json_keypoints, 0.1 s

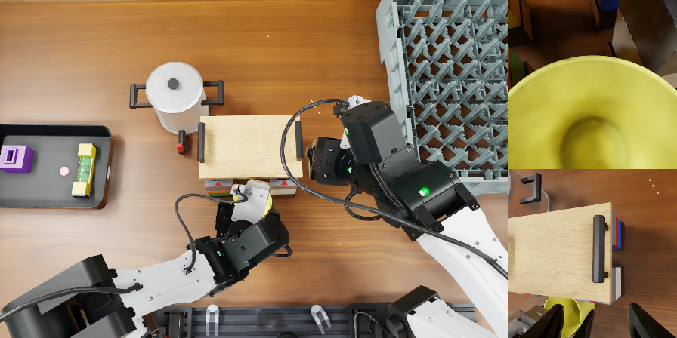R 272 -87 226, 49 34 -80, 1 -92 -38, 44. L 224 31 45, 69 -17 -70, -24 -97 0, 73. Camera 33 24 898, 30 0 -95, -1 -100 -1
{"right": {"points": [213.2, -128.0, 321.9, 271.9, -57.8, 237.9, 272.8, -116.8, 213.5]}, "left": {"points": [141.5, 51.4, 129.6, 213.1, -14.4, 45.4, 235.5, 75.8, 45.2]}}

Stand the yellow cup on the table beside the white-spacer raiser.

{"right": {"points": [218.1, -127.3, 344.3, 278.1, -55.9, 262.2, 279.3, -115.1, 236.8]}, "left": {"points": [141.1, 51.8, 129.1, 209.5, -24.3, 44.7, 237.6, 85.3, 44.4]}}
